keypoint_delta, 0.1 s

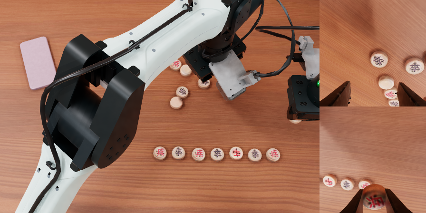R 253 611 287, -13 99 7, 99 13 3, 23. L 100 627 394, 6 99 14, -84 13 -53, 44. Camera 707, 0 90 44, 100 0 0

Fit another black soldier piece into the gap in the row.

R517511515554508483508497479 L510532510475493509471505500
